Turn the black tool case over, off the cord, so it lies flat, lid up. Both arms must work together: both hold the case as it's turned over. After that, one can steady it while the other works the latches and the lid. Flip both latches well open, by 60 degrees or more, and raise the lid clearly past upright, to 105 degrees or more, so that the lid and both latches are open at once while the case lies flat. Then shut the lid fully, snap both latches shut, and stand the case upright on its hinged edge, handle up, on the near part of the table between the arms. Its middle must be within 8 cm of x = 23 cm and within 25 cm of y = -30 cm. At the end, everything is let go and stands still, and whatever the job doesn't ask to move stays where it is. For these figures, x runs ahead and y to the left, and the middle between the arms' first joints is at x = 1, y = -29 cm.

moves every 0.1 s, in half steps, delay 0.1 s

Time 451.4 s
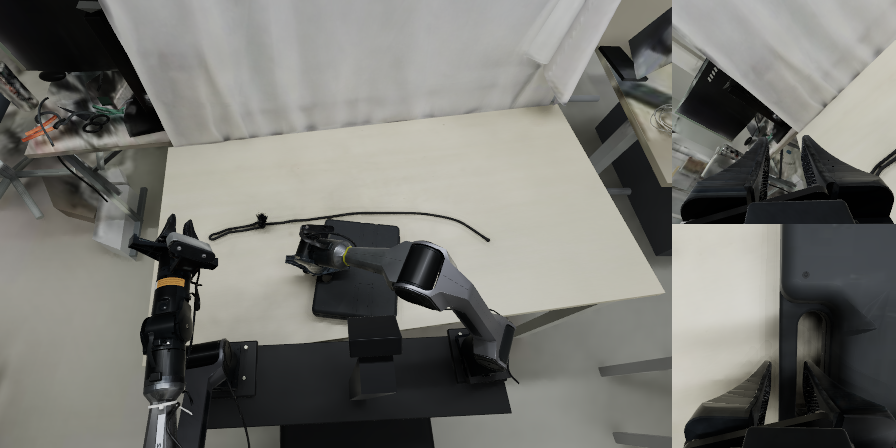C563 R490736330504598519599498489026 L422663330482516597567574501028

R500506502 L496538506484500507500
R500506502 L496538506484500507500
R500506504 L496538504486500507500
R500506504 L496538504486500507500
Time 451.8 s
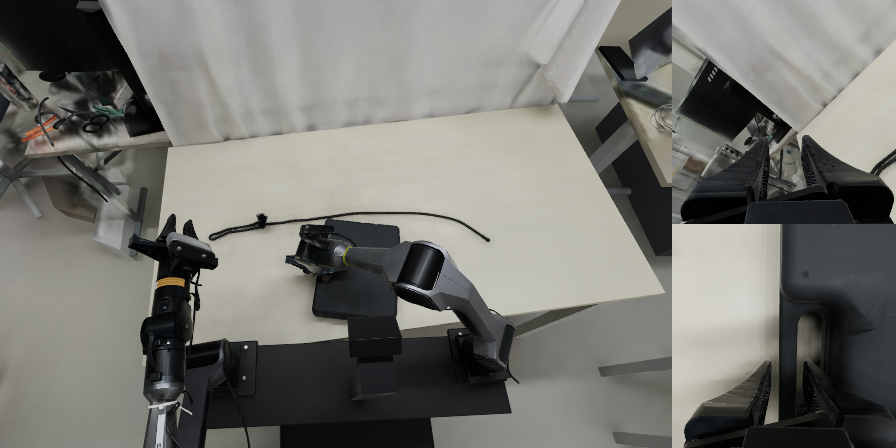C563 R490736330504598519599498489026 L422663330482516597567574501028

R500504502 L496536506484500507500
L496536506484500507500
L496538504486500507500
L496538504484500507500
L496538506484500507500
L496538506484500507500
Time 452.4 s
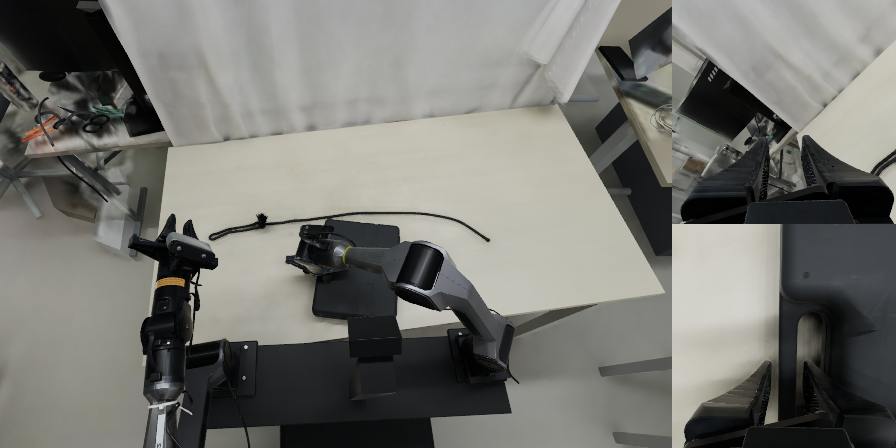C563 R490736330504598519599498489026 L422663330482516597567574501028

L496538504486500507500
L496538504484500507500
R500500500500500500473 L496538506484500507500
R500500500500500500473 L496538506484500507500
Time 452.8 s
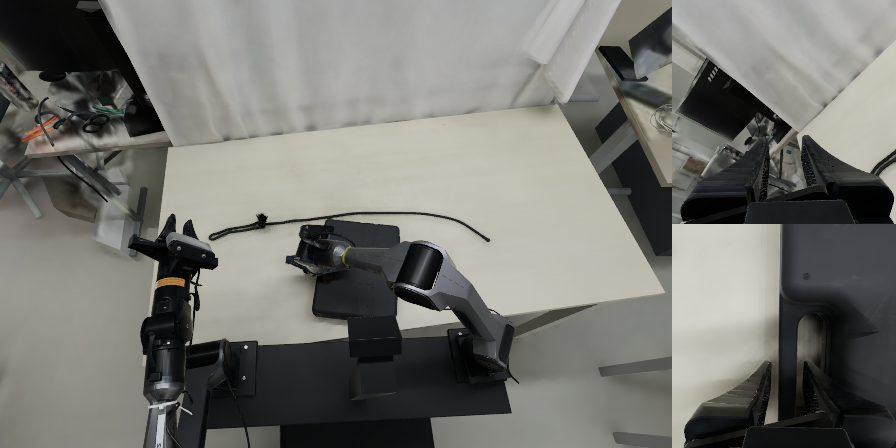C563 R490737330504598519599498489026 L422663330481516597567574501028

R500500500498500500486 L496538504486500507500
R500500500498500500486 L496538504486500507500
R500500500500500500486 L496538506484500507500
L496538506484500507500
L496538504484500507500
L496538504484500507500
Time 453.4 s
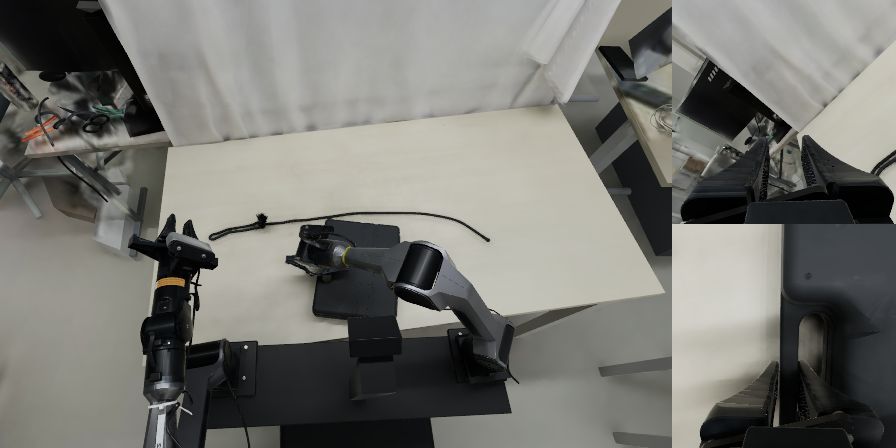C563 R490737330504598519599498489015 L422663330481516597567574501028

L496538506484500507500
L496538506484500507500
L496538504484500507500
L496538506486500507500
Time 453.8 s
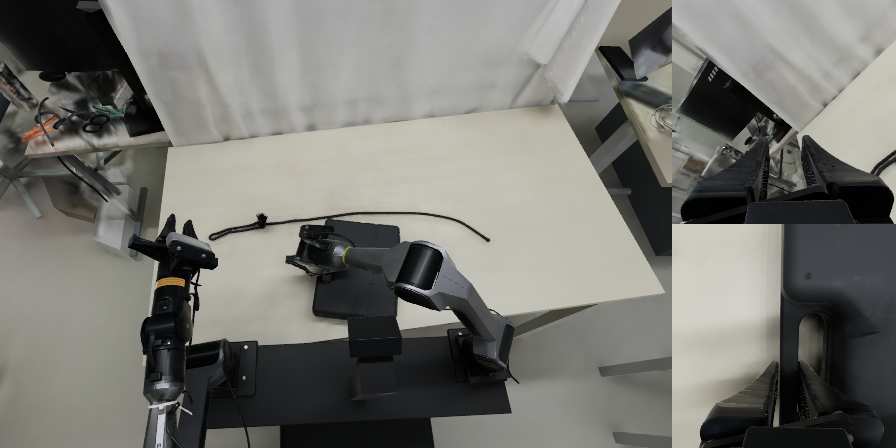C563 R490737330504598519599498489015 L422663330481516597567574501028

L496538506486500507500
L496538504484500507500
L498538504484500507500
L496538506484500507500
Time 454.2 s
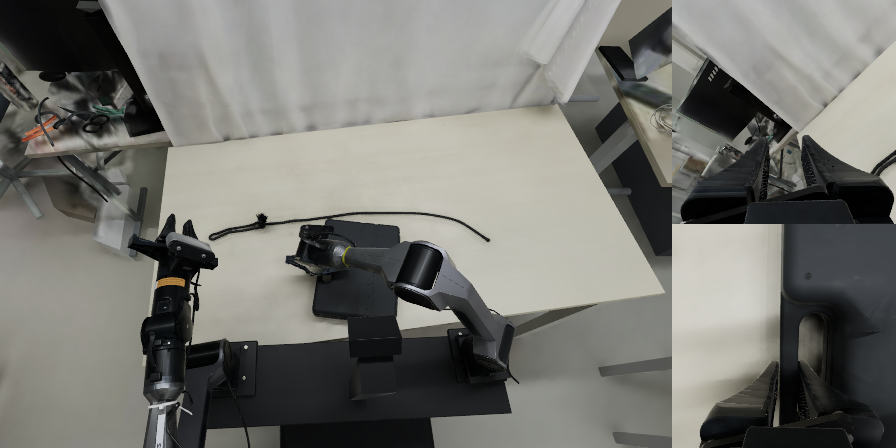C563 R490737330504598519599498489015 L422663330481516597567574501028

L496538506484500507500
L498538504484500507500
L498538504484500507500
L498538506484500507500
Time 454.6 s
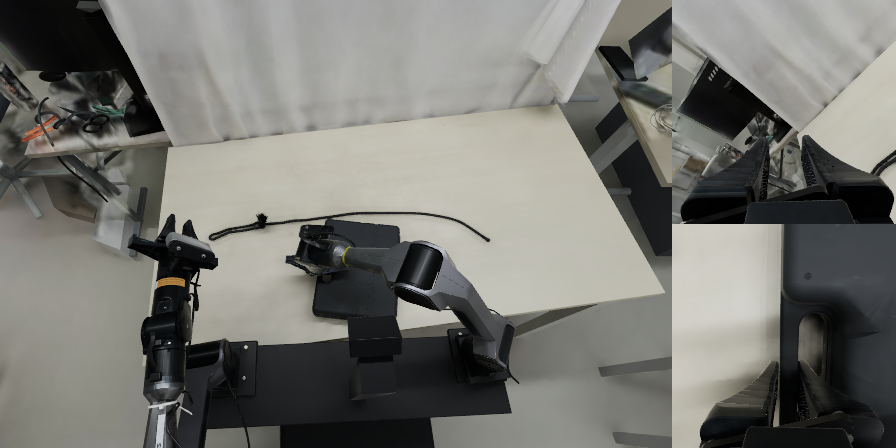C563 R490737330504598519599498489015 L422663330481516597567574501028

L498538506484500507500
L498538506486500507500
L498538506486500507500
L498538506484500507500
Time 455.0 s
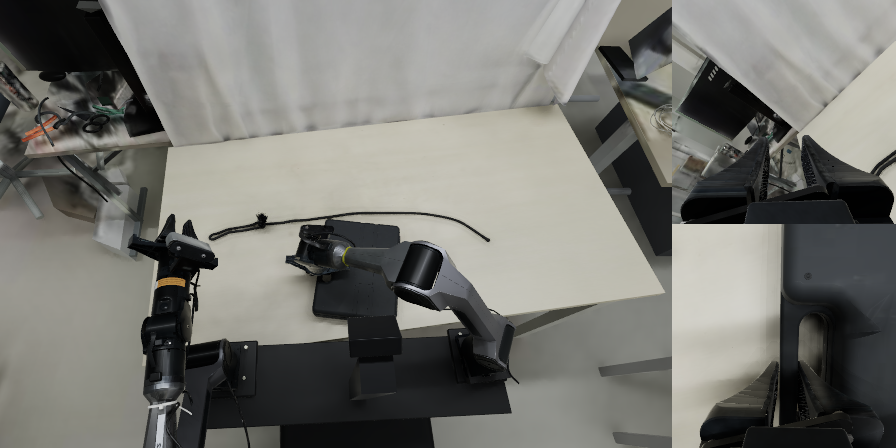C563 R490737330504598519599498489015 L422663330481516597567574501028

L498538506484500507500
L498538506484500507500
L498538504484500507500
L498538506484500507500
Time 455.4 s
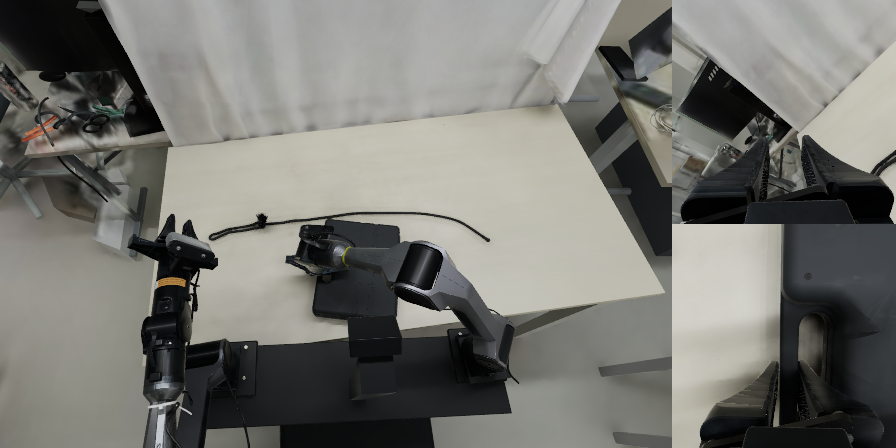C563 R490737330504598519599498489015 L422663330481516597567574501028

L498538506484500507500
L498538506484500507500
L498538506484500507500
L496538504484500507500
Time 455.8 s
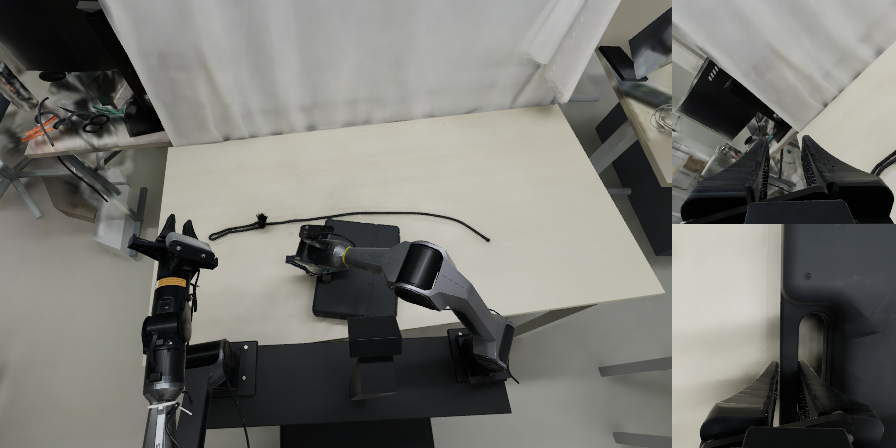C563 R490737330504598519599498489015 L422663330481516597567574501028

L496538504484500507500
L496538506484500507500
L496538506484500507500
R506472500501500514490 L503522526487506523480
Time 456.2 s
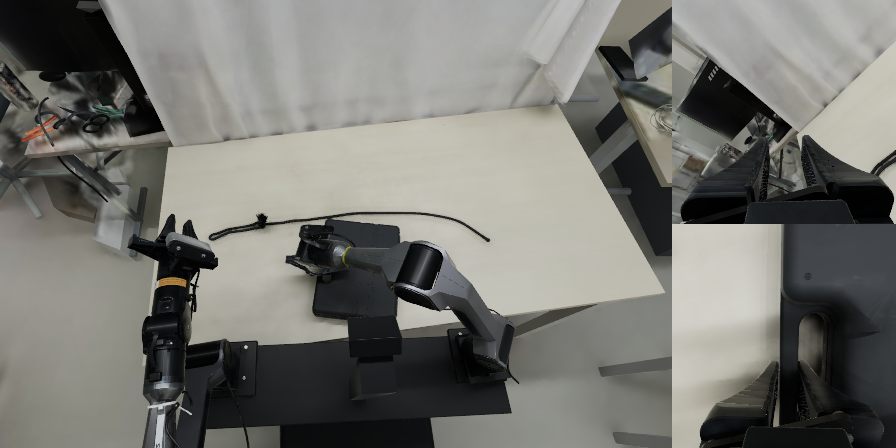C563 R490737330504598519599498489015 L422663330481516597567574501028

R510444499502500530490 L508506548488512537480
R516422499504500542490 L519494565492518548491
R516408501506500548490 L526488571493522552500
R518404501507500550490 L534494574495524552500
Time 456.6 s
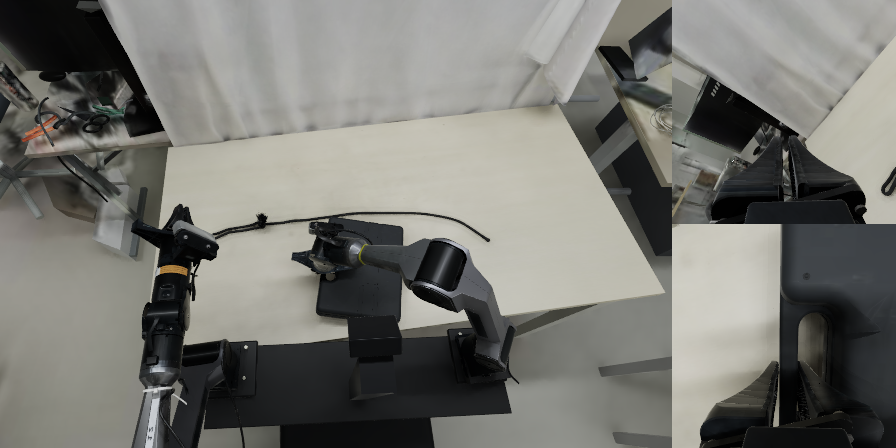C563 R493731330490597520599512489015 L424659336485513598556583498006

R520404499507500550490 L538500574495526552500
R524406497507500552490 L546508572495528550500
R526406497509498553490 L552512571495530550500
R530408498509498553490 L559520569496532548500
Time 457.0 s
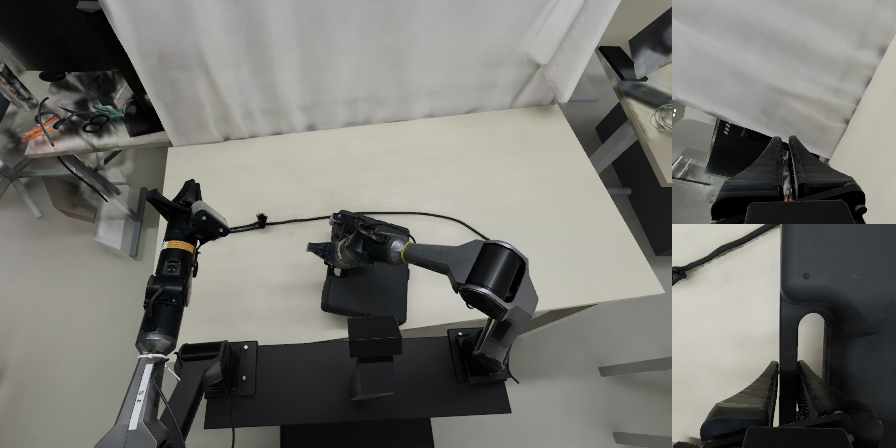C563 R498718329466591522592537488015 L430654347496507600536593495006

R534410500509500555490 L565526567498534546500
R540416500511500555490 L571534564498536542500
R542418500511502555490 L575540560498536542500
R546422500511502555490 L579548554496538542500
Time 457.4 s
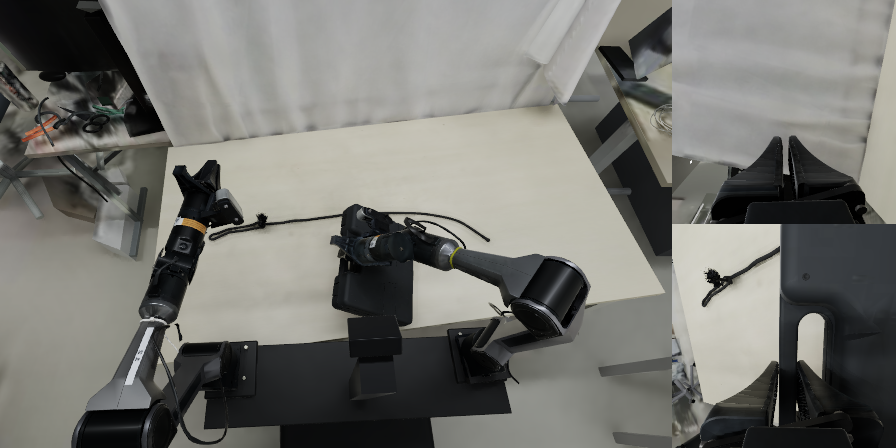C563 R506707328443579524579560490015 L440653358513505599515599494006

R548426498511502555490 L580554548496540540500
R530444498510500539490 L556550533494528530500
R534460496510498537490 L557556527495528528500
R546470492508498540490 L565562529495532528500
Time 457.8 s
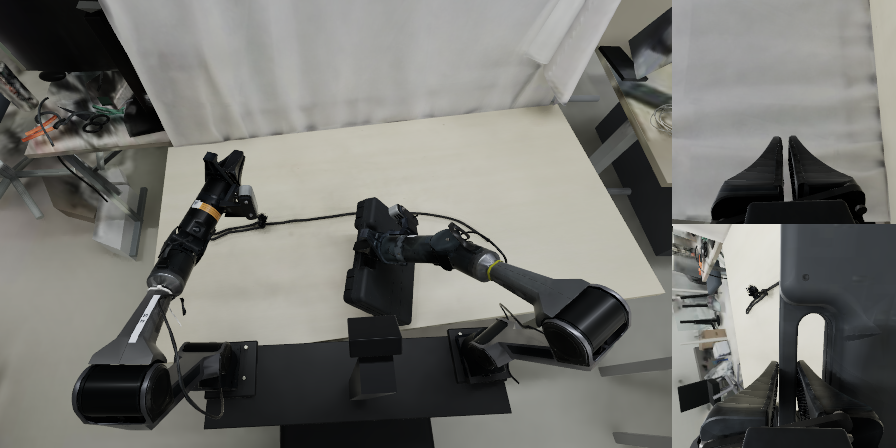C563 R514699329426561529562578490015 L452655365530505595499600495006

R536476492506498534490 L553558523495526526500
R521506487507492516490 L559564519495530526500
R511538481506488500490 L567570519497534528500
R507540482504488496490 L553564517495526526500
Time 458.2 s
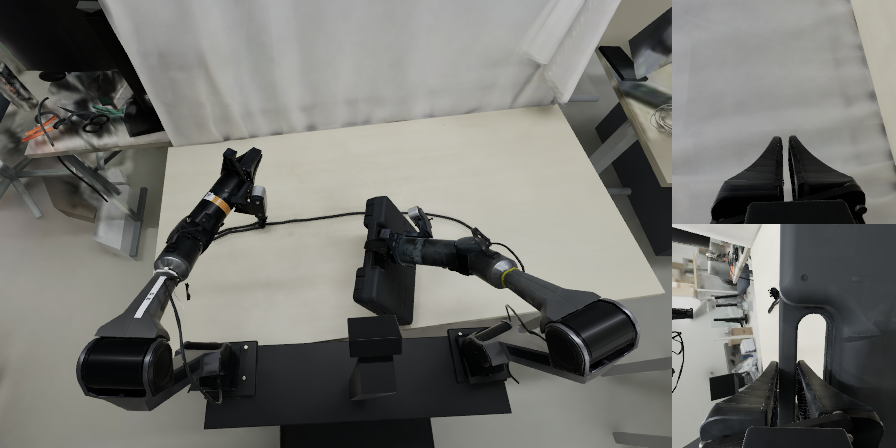C563 R520696328417548530548587494015 L461658368544506590490599498006

R507536482504490492490 L558572511495530526500
R509536484503492490490 L564578507497534526500
R509536484503492488490 L554574505495530522500
R509536484503492488490 L558578499495532522500
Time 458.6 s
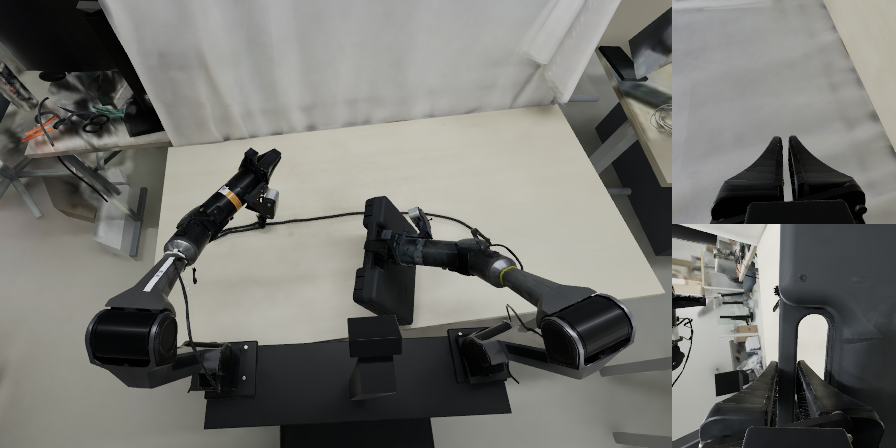C563 R519696328416545529546589495015 L469662370556509583482598501006

R509534484501494488490 L562584495495536524500
R509534484501494488490 L550576495495530520500
R509536484501494488490 L553582489495532520500
R509536484501494488490 L559588485495536522500
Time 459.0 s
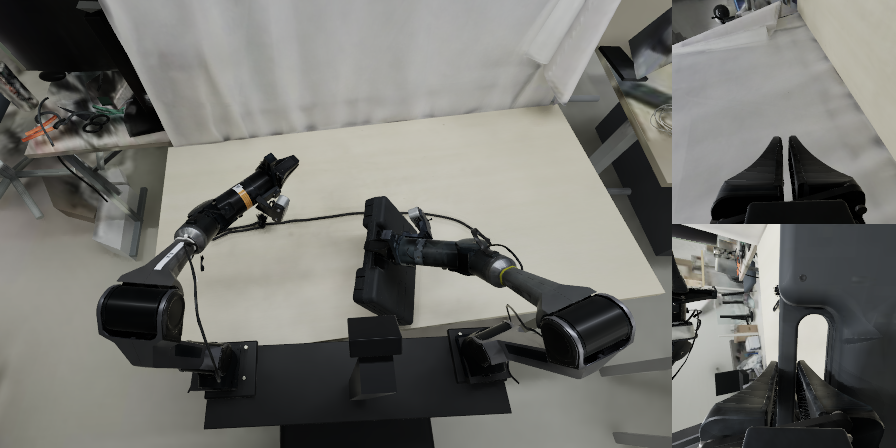C563 R519696328416545529546589495015 L479669370569512571477597506006

R509536484501494488490 L547580486495530520500
R509534484501494488490 L549586478495534520500
R509536484501494488490 L553590473495538518500
R509536484501494488490 L543582476495532516500
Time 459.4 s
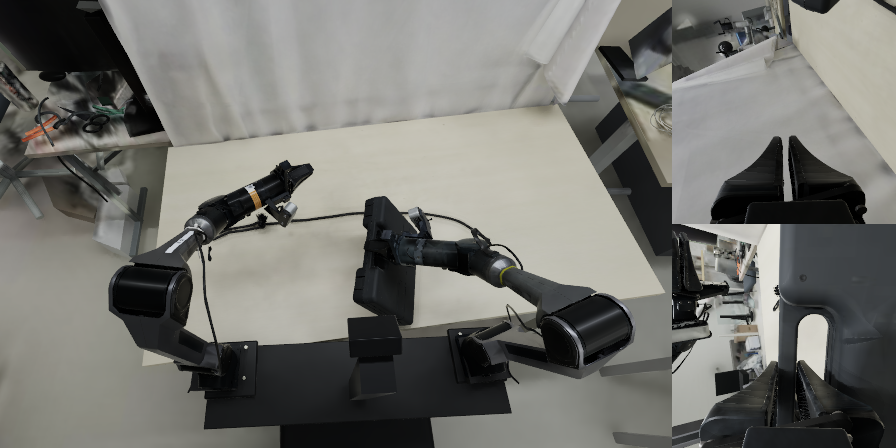C563 R519696328416545529546589495015 L488676368580516558473596511006

R509534484501494488490 L542586468493534516500
R509536484501494488490 L544592462493538516500
R509536484501494488490 L536584466493532514500
R509534484501494488490 L532586462493534514500
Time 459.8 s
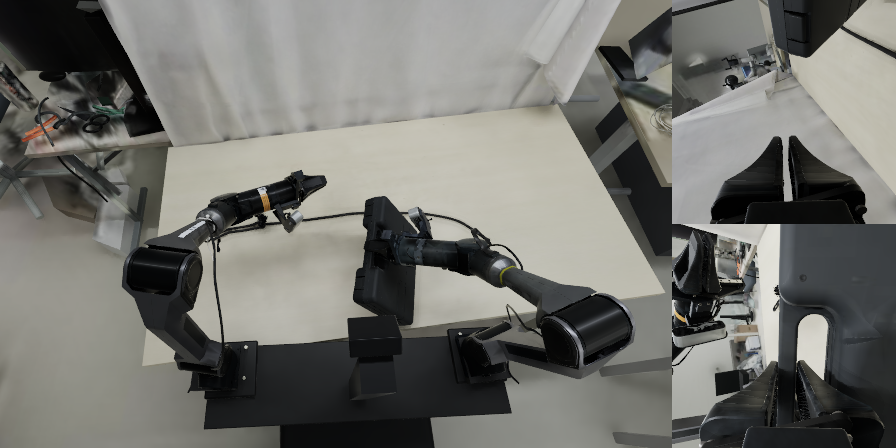C563 R519696328416545529546589495015 L495683364588519543473595515006

R509534484501494488490 L530582459493534514500
R509536484501494488490 L528582459493532514500
R509536484501494488490 L518570467493524512500
R509536484501494488490 L514566469495520510500
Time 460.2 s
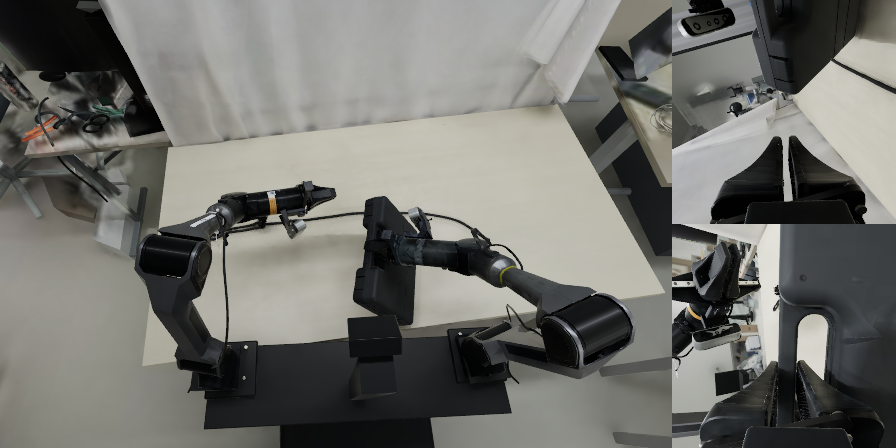C563 R519696328416545529546589495015 L500689360593521530473595518006

R509534484501494488490 L510562470495520510500
R509534484501494488490 L512562471495520510500
R509536484501494488490 L509560472493518510500
R509536484501494488490 L507558474493514510500
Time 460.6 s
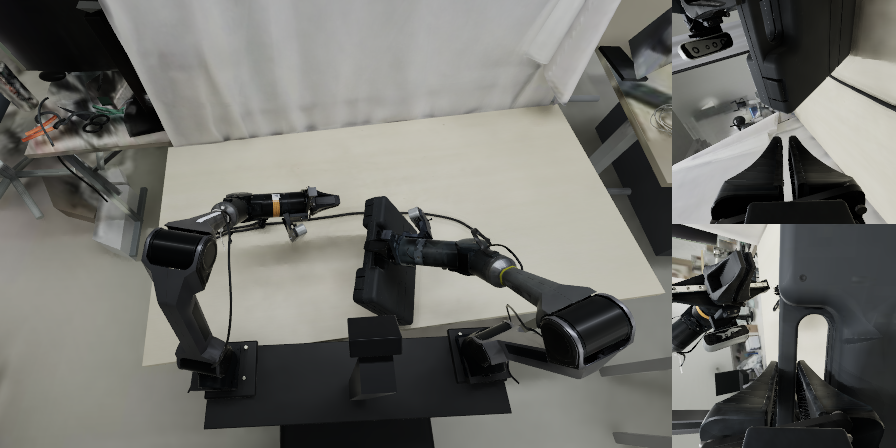C563 R519696328416545529546589495015 L502693357595521521475595520006

R509534484501494488490 L505556476493514510500
R509534484501494488490 L503554476495514510500
R509536484501494488490 L503554474495514510500
R509536484501494488490 L503552476495512510500
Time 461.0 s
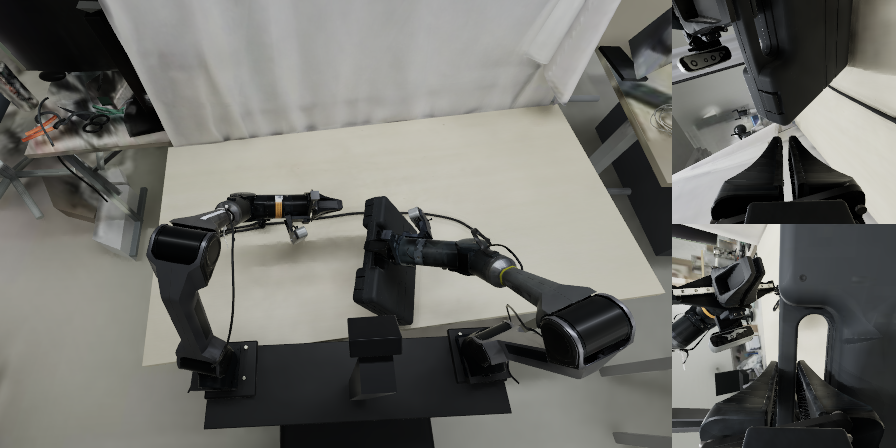C563 R519696328416545529546589495015 L504695355596522515475595521006

R509534484501494488490 L501548480495510510500
R509534484501494488490 L499544484495506510500
R509536484501494488490 L497542486496506508500
R509536484501494488490 L497542488496504508500
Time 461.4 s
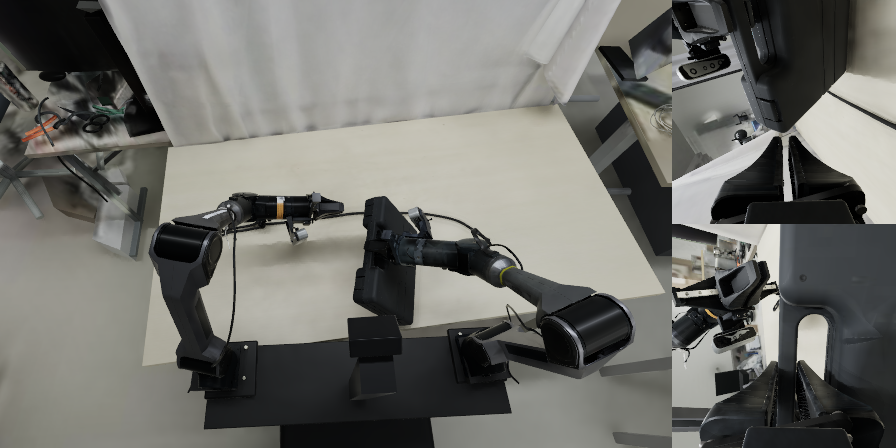C563 R519696328416545529546589495015 L505696354597522512476595521006

R509534484501494488490 L497542488496504508500
R509536484501494488490 L495542488495504510500
R509536484501494488490 L495542488495504510500
R509536484501494488490 L495542488495504510500
R509536484501494488490 L495542488495504510500
R509536484501494488490 L495542488495504510500
R509536484501494488490 L495542488495504510500
R509534484501494488490 L497536490496502508500
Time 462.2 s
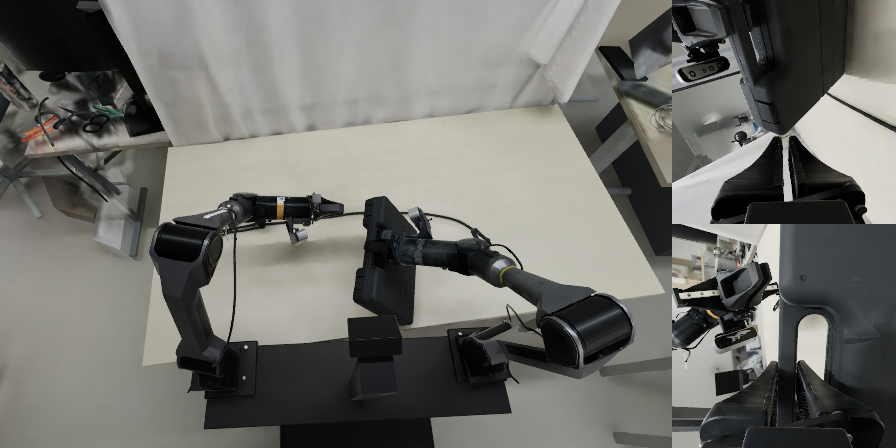C563 R519696328416545529546589495015 L505698353597523511475594521006

R509536484501494488490 L496528494496500506500
R509536484501494488490 L498518496
R509534484501494488490 L498512496
R509534484501494488490 L498512496
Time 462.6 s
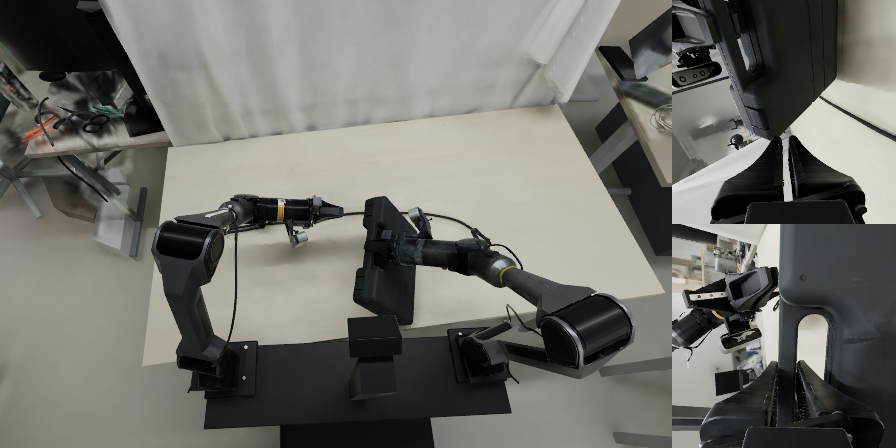C563 R519696328416545529546589495015 L504700353596525510473594521006

R509536484501494488490 L498510496
R509536484501494488490 L498510496
R509536484501494488490 L498512496
R509536484501494488490 L498510496
R509534484501494488490 L498510496
R509534484503494488490 L498510496
R509536484501494488490 L498512496
R509536484501494488490 L498510496
R509534484501494488490 L498508496
R509534484503494488490 L498508496
R509536484501494488490 L498508498
R509536484501494488490 L498508498
R509534484501494488490 L500506498
R509534484503494488490 L526504499500504500500
R509536484501494488490 L554502501500506498500
R509536484501494488490 L576498502498506498500
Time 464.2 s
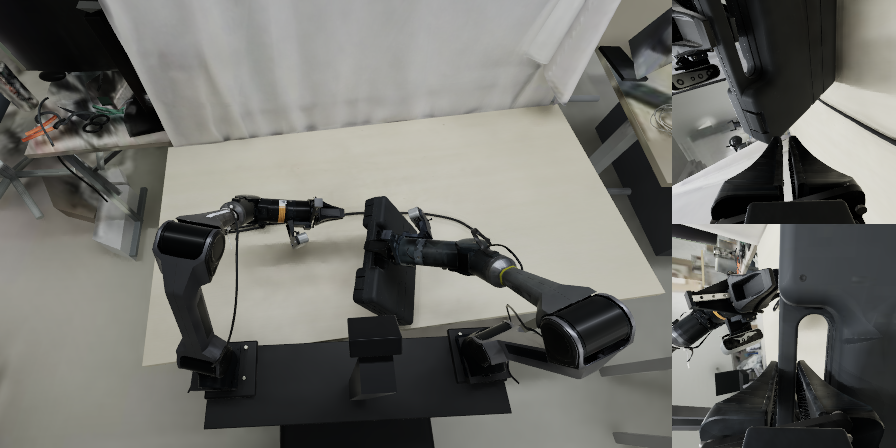C563 R519696328415545529546589495015 L506701352596526508473594521006

R509536484501494488490 L576494508498504496500
R509536484501494488490 L554492511
R509534484501494488490 L536488508
R509534484501494488490 L528482505
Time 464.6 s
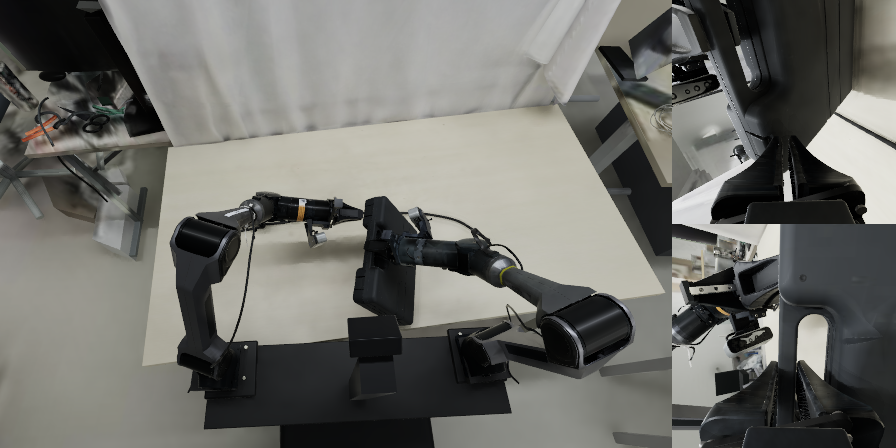C563 R519696328416545529546589495015 L517701352597525504475594522006

R509536484501494488490 L530472502498498496500
R509536484501494488490 L534458498500502492500
R509534484503494488490 L538446492503504486500
R507534482503492488490 L543434486505506484500
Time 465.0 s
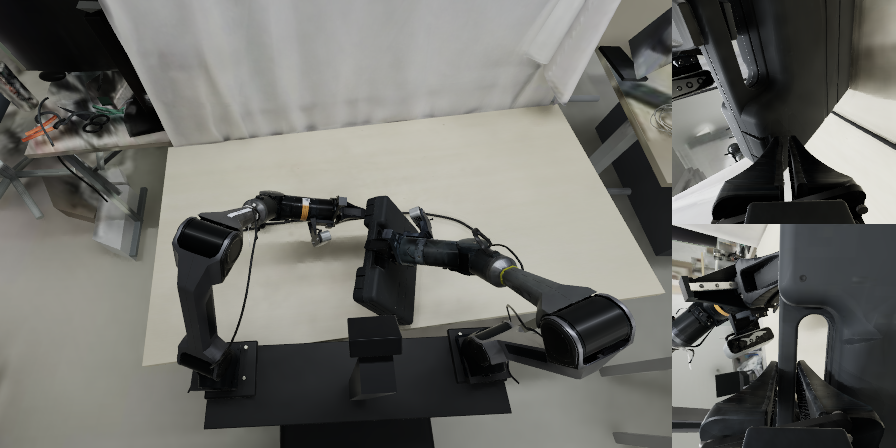C563 R520696329416545530546589495015 L519702353596527506472594520006

R507536482503492488490 L539434484505506482500
R505536480503490488490 L535436484503508482500
R503534478503490488490 L533436482503508482500
R503534478503490488490 L533436482505508482500
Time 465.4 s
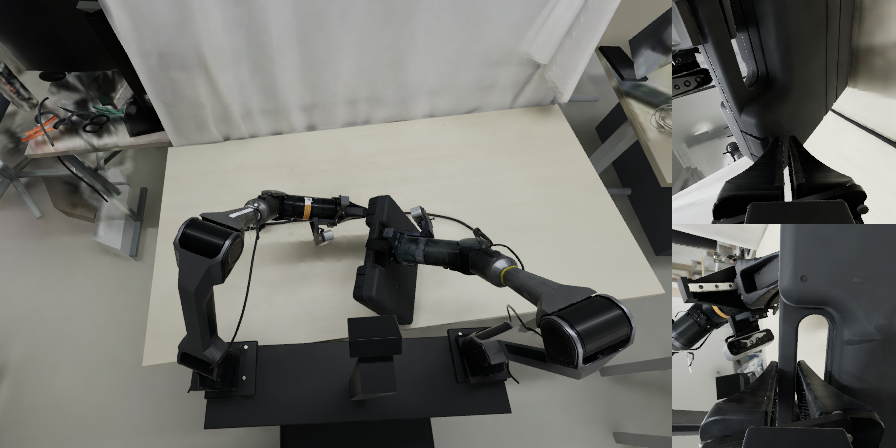C563 R520696329416545531545589494015 L520702353596528507471594520005

R503536478503490488490 L531436482505508482500
R503534478503490488490 L531436480505508482500
R503534478503490488490 L531436480505508482500
R503534478503490488490 L531436482505508482500
R503534478503490488490 L531424482503508484500
R503534478503490488490 L531412484503508486500
R503534478503490488490 L529400485503506488500
R501534478503490488490 L529388485505506486500
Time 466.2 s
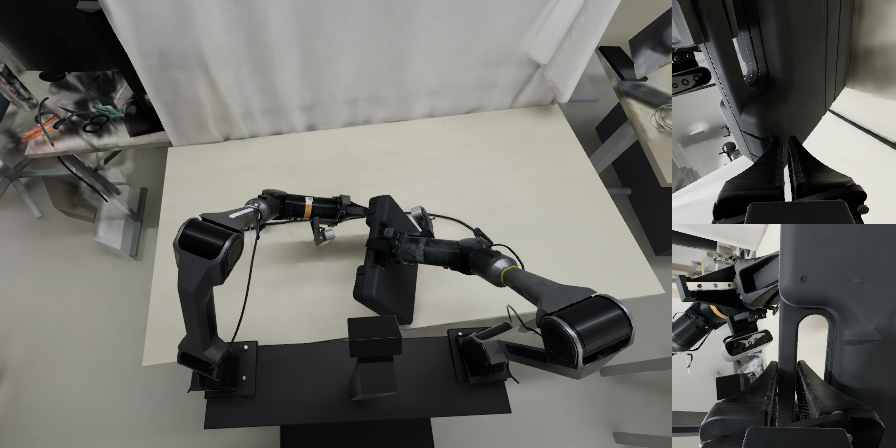C563 R520696329416545531545589494015 L520702353595530507470593519005

R501534476503490488490 L529380485505506484500
R501536476503488488490 L531380484505508484500
R499536474503488488490 L539398478505508484500
R499534474503488488490 L547406476505510482500
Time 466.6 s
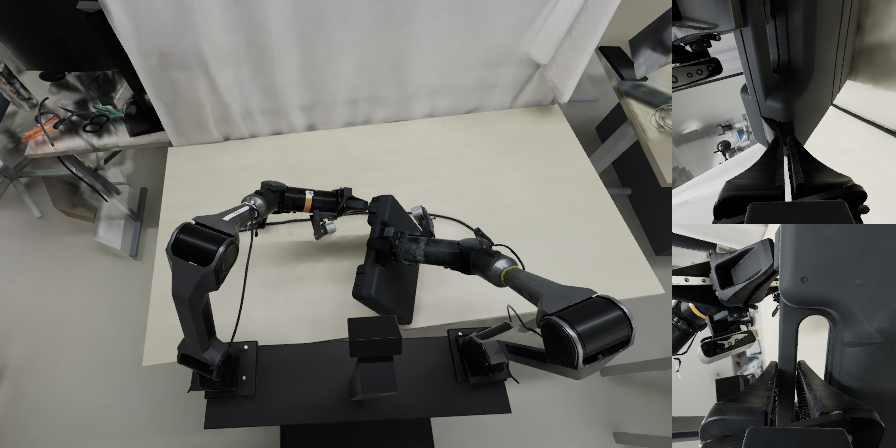C563 R521696330417545532546589493015 L520696355594533509466593517005

R499534474503488488490 L551424475505510484500
R499534474503488488490 L547438478503506486500
R499534474503488488490 L525454483503506488500
R499534474503488488490 L507466484503506488500
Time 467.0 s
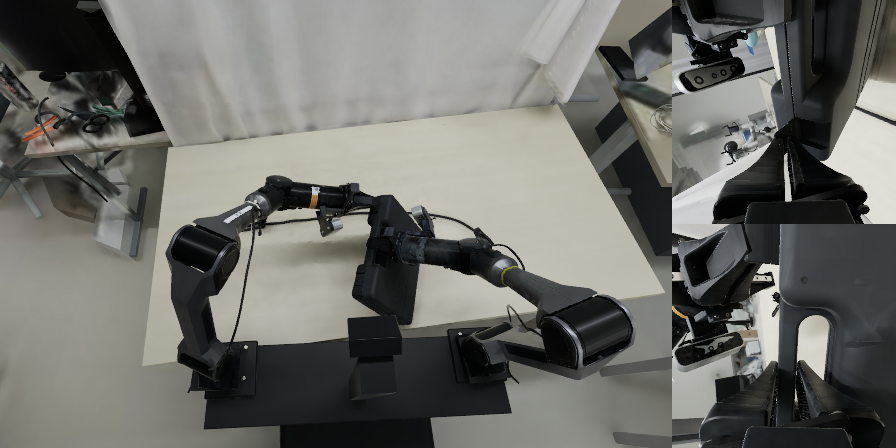C563 R521696330417545532546589493015 L524690354595531508468593519005

R499534472503486488490 L479478489503506488500
R499534474503486488490 L454488492503506486500
R499534474503488488490 L448496497501504488500
R501534476503488488490 L436510495502500494500
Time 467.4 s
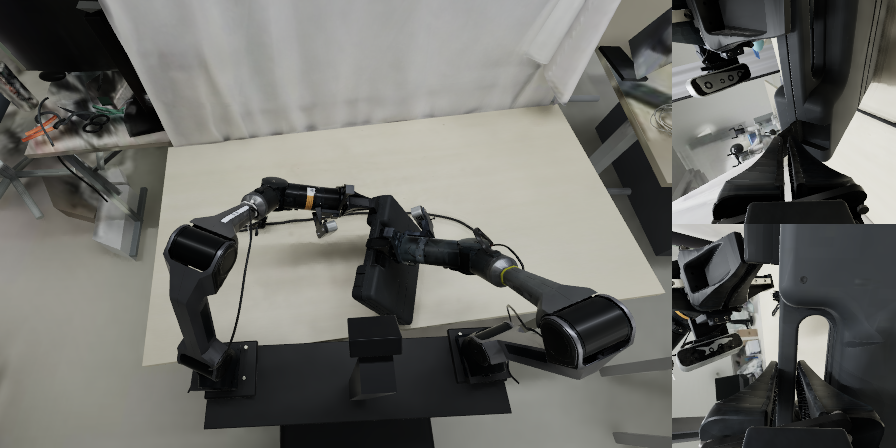C563 R521696329416545531546589494015 L521689352596527505473594520005

R501534476503488488490 L429518488
R503534478503490488490 L441516485
R503534478503490488490 L462512460
R503534478503490488490 L477510437
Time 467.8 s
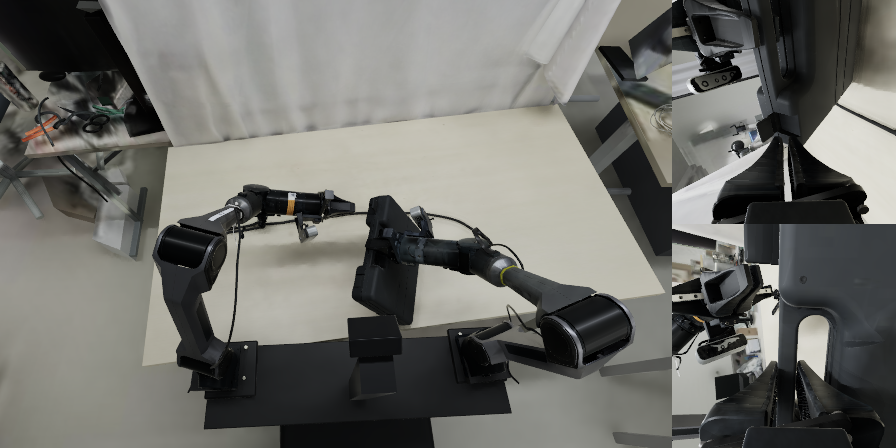C563 R520696329416545530546589494015 L511693351596526506473594520005

R505534478503490488490 L486510419
R505534478503490488490 L493502446
R505534478503490488490 L495502444
R505534478503490488490 L493504436
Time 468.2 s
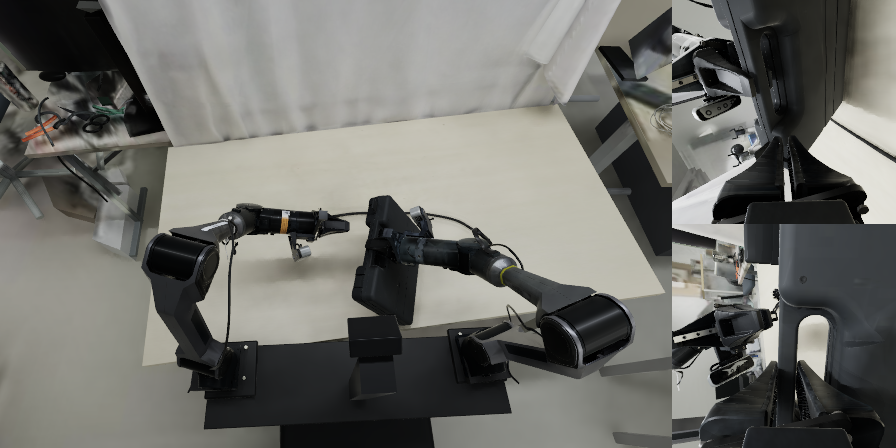C563 R520696329416545530546589494015 L508696340596527505473594520005

R505534478503490488490 L490510421
R505534478503490488490 L495504446
R505534478503490488490 L495504446
R505532478503490488490 L493504436
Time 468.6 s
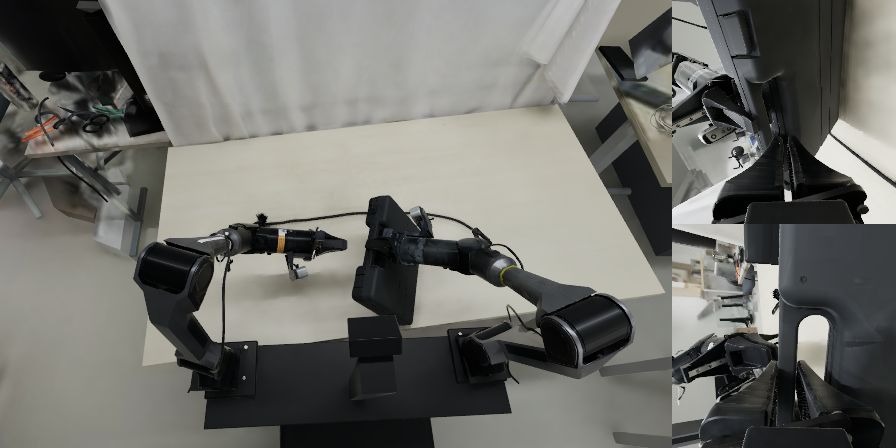C563 R520696329416545530546589494015 L506699329596527505473594521005

R505532478503490488490 L492508425
R505534478503490488490 L495504444
R505534478503490488490 L494504456
R505532478503490488490 L494504462
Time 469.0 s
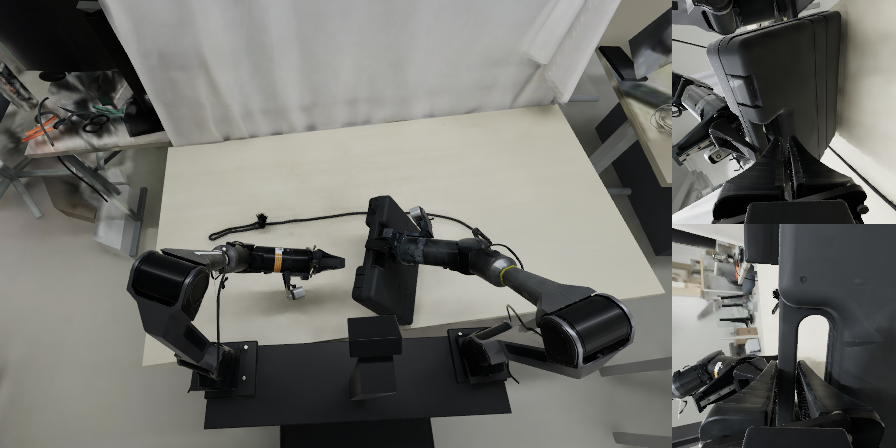C563 R520696329416545530546589494015 L505702319596527505473594521005

R505532478503490488490 L494504464
R505534478503490488490 L496502468500498498500
R505534478503490488490 L497500474
R505532478503490488490 L497500478
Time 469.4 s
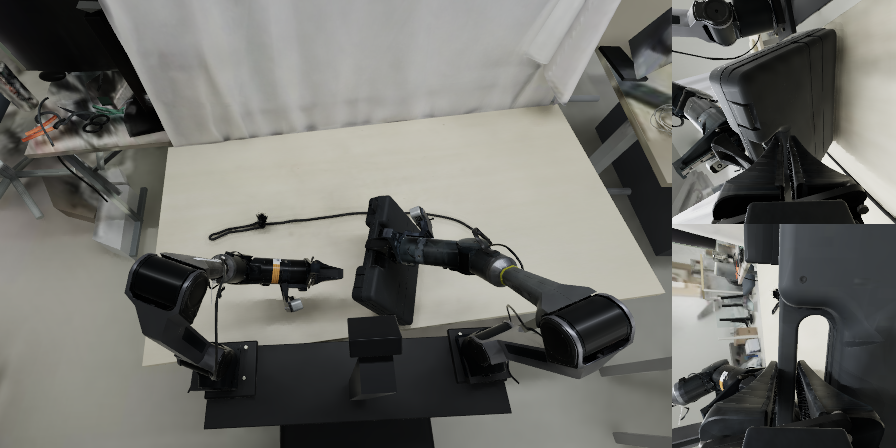C563 R520696329416545530546589494015 L504703313596527505473594521005

R505532478503490488490 L497500482
R505534478503490488490 L497500482
R505534478503490488490 L499498482502500498500
R505532478503490488490 L499498482
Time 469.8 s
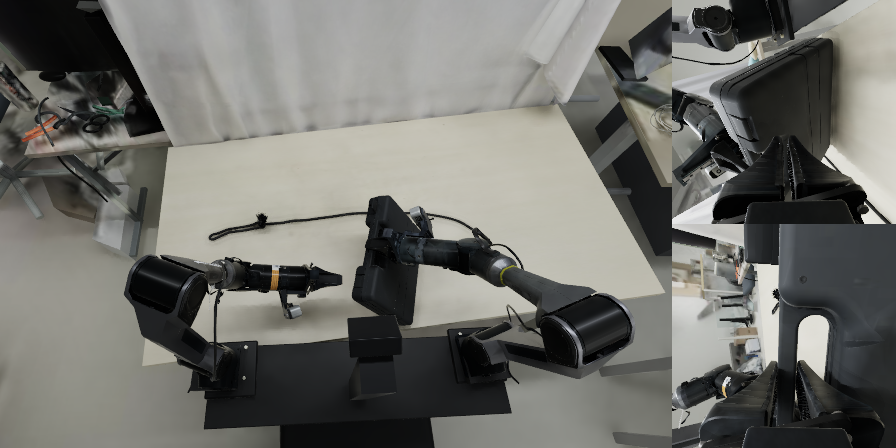C563 R520696329416545530546589494015 L503705310596527506472594520005

R505532478503490488490 L499496488
R505532480503490488490 L500494494
R505532478503490488490 L500492498
R505532478503490488490 L500492498
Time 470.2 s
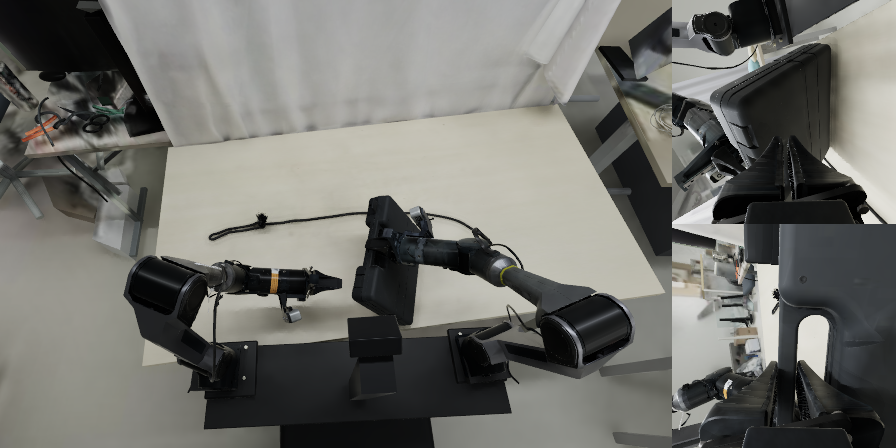C563 R520696329416545530546589494015 L503705308596527505472594521005

R505534480503490488490 L500492498
R505532480503490488490 L500492498
R505532478503490488490 L500492498
R505532478503490488490 L500492498
R505532478503490488490 L500494500
R505532478503490488490
R505532478503490488490
R505532478503490488490
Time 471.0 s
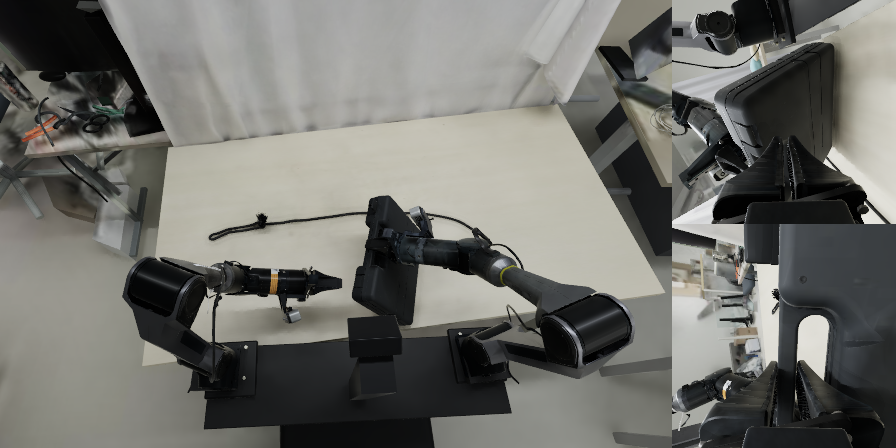C563 R520696329416545530546589494015 L503704308596526506473594521005

R505532480503490488490
R505532480503490488490 L524488501500504496500
R505532478503490490490 L546478502500510494500
R505532478503490488490 L544478506500508494500
R505532478503490488490 L538482508498504496500
R505532480503492488490 L534486506496502498500
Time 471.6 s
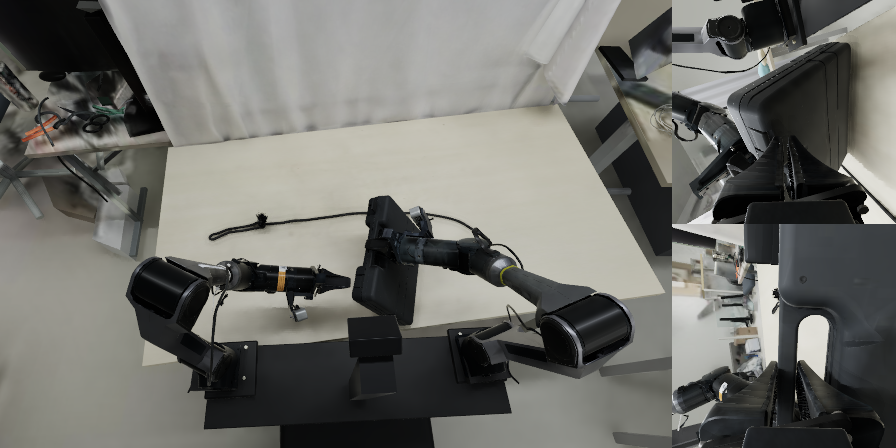C563 R520696329416545530546589494015 L509701308597523502477594524005

R505532480503492488490 L534482504498502496500
R505532480503490488490 L532474504500502496500
R505530482503492490490 L532464502502502492500
R505528482500494492490 L536452504505502486500
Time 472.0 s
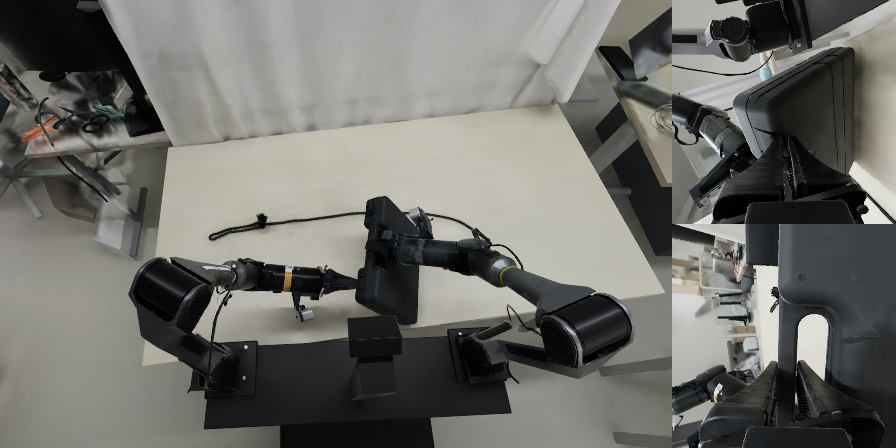C563 R520697328416546529547588496015 L512701306597524500477595523005

R505526484498496492490 L530450506505502484500
R505526486498496492490 L524450509505502484500
R503524488496498494490 L521448511505502482500
R503524488496498494490 L521448513505502482500
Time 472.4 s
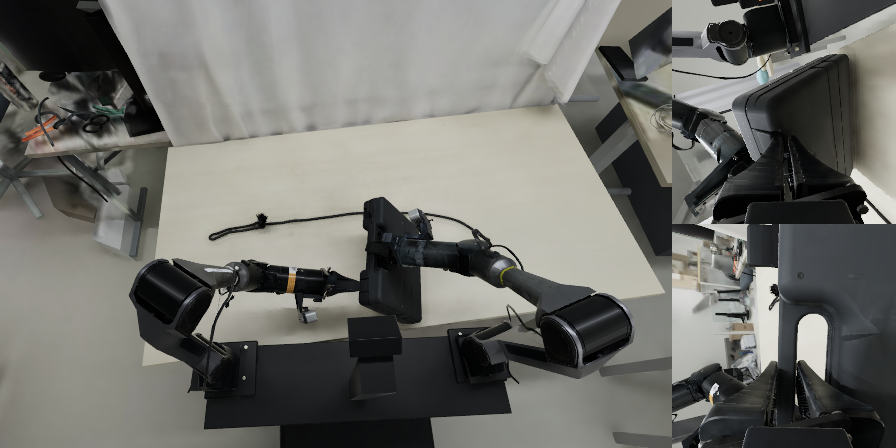C563 R520697328416547529548588498015 L513701305597526499475594522005

R503524488496498494490 L521448511507502482500
R503524488496498494490 L521448513507502482500
R503524488496498494490 L519448513507502482500
R503524488496498494490 L519448513507502482500
R503524488496498494490 L519434513507500484500
R503524488496498494490 L519422513505500486500
R503524488496498494490 L519410513505500486500
